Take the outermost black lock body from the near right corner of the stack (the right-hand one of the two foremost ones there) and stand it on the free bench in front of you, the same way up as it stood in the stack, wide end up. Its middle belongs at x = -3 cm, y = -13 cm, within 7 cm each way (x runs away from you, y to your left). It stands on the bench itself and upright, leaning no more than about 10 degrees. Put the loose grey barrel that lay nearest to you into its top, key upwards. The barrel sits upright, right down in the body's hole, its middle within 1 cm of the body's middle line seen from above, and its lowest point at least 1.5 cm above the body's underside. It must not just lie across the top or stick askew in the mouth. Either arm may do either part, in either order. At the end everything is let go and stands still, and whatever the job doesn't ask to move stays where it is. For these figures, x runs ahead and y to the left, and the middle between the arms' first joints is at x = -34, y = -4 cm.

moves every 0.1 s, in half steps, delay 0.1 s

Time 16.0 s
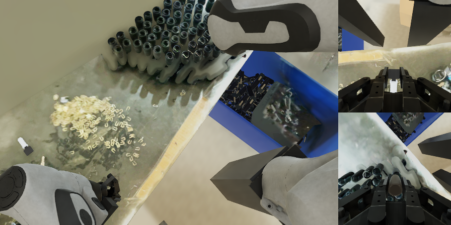C578 R539697343502600498521498402022e575558263 L468705237534593489439513422020e479558174

R456478409503442503490 L500496538490474473490
R455482407503446503490 L497498534489478477490
R453486406503452503490 L496500531490480480490
R457488412503458503490 L494502528491484482490
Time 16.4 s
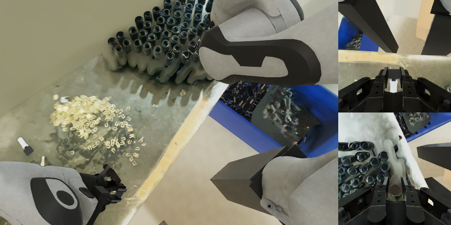C578 R532697330501600499547498412022e577557257 L472703242551586494454522414020e479558180

R458494414503466503490 L493502525491484485490
R458498414503474503490 L494502523491486485490
R455504411501478503490 L494502523491486485490
R467500429501486503490 L491504520492490488490
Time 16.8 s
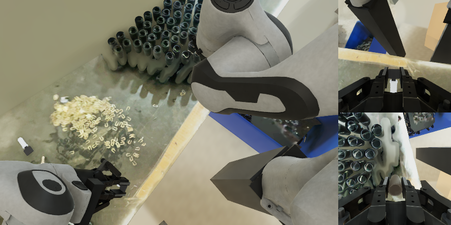C578 R525698319502600500562498422022e578557253 L474701246561579499465525410020e480558186

R463502428500494504490 L489506519492490488490
R459506426 L491506520492488488490
R454510417 L493504521493486486490
R464508430 L489506515493490490490
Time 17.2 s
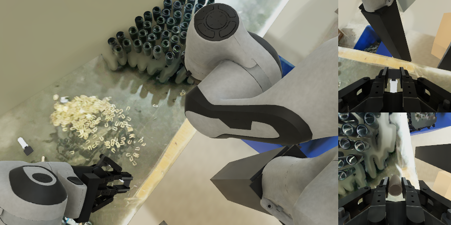C578 R519701309502600500567499425022e577557252 L476700249568573503474527407020e481559191

R463512428 L489506515494488489490
R461516427 L490504517493486486490
R453524421 L493502521493484481490
R463520437 L487506514492490488490
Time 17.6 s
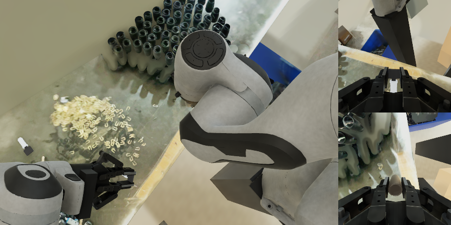C578 R514703299501600501567500426022e575557250 L478699252574567508484529406020e482560195

R471542449 L490506517493486486490
R477562463 L495504524494482480490
R487562476 L504500530493478472490
R492554483 L505502531491476472490
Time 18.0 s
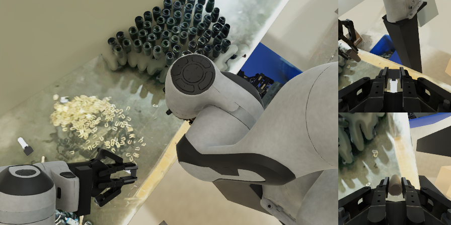C578 R509707292499600502567502426022e571557252 L480696255579559515497529404020e482561200

R494538489 L505506531491476472490
R493522497 L505506531491476472490
R491510500 L507506532492476470490
R489504504 L507504532490474469490
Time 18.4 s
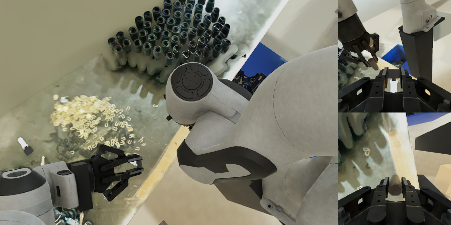C578 R510714290500600500566500425022e565558257 L483694260585545527515528405020e482564206

R489502504 L507504532491474467490
R489502504 L510504531491474467490
R490502502 L513504530489474466490
R490502502 L513504528487474465490
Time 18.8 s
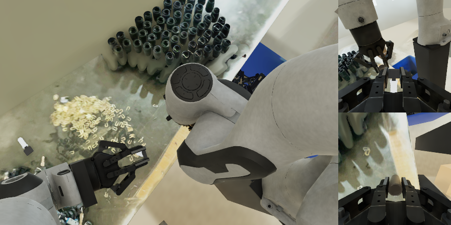C578 R510714290500600500566500425022e564558258 L486692265587530540533525409020e481567212

R492502503500500500518 L516502527486474463490
R495502502500500500518 L519500526486474463490
R499500502498500499528 L521500527488472464490
R501498503498500499522 L522502528489472462490
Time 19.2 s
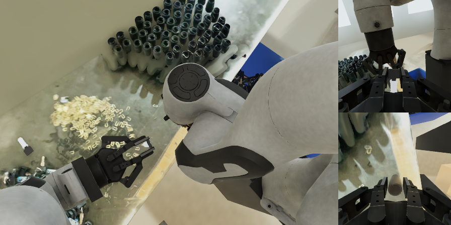C578 R508714290500600500566500425034e564559258 L489690271584516551549516414020e480571218

R502468501500500500518 L527504528490476465490
R503436499500500500509 L528508526488478468490
R503408497500500500508 L529510527489482471490
R505412498 L521510516489488477490
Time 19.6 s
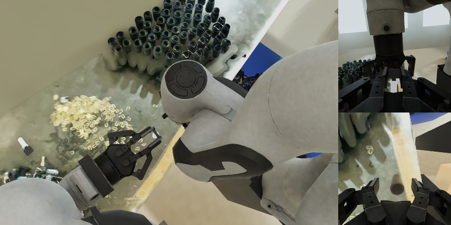C578 R508712291501600499565499424058e565558257 L493689277578505563562507422020e480573222

R507398494 L525514518491492482490
R510394487 L525518522491494485490
R512388484 L533520529491496485490
R508410482 L528520520492498488490
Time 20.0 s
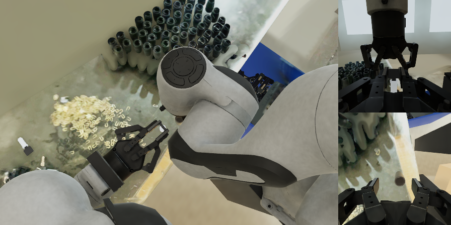C578 R508701293502600501564499423058e575557248 L497689281574500567567503426020e481575224

R507412479497496505500 L527522517492502490490
R508420477496496505500 L525524518493502492490
R508424477496496505500 L524524520493502492490
R506428478495496506500 L524524520492504494490
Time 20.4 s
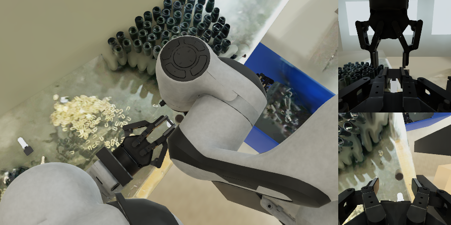C578 R508690294503600502564500423058e585557240 L501690284573499568568501427020e482576225

R504436478495496506500 L523526517492506494490
R505448476493496506500 L518526517491506496490
R505462474493494506500 L518526519491506496490
R505476474492494507500 L518528519491506496490
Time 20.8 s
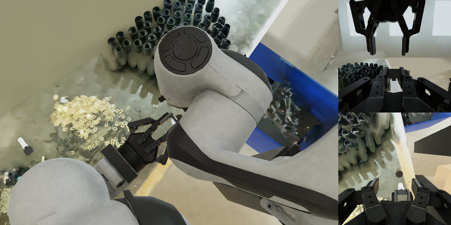C578 R508682294503600503564500423058e590558235 L503690286573498569569501427020e483576226

R505482474492494507500 L520530518491506496490
R506486472492496507500 L520530518491506496490
R506486472493496506500 L520532518490506498490
R504486471493496506500 L518530517490506498490
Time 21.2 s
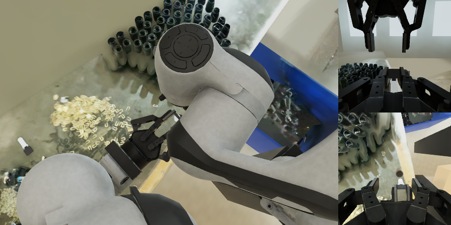C578 R508681294503600503564500424058e591559235 L505691287573497569569501427020e484577227

R505486476495496506500 L516528514490506498490
R505488485497498505500 L510528511490506498490
R508494493 L507526508490506498490
R508498497 L506526507490504498490
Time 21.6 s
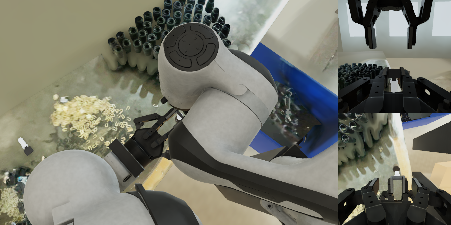C578 R508680291501600500566499425058e594559234 L507692288573497568568501427020e485578228

R504502500 L506524507490504498490
L506524507490506498490
R497504503 L506522507492506498490
R495502502 L504516506496504500490
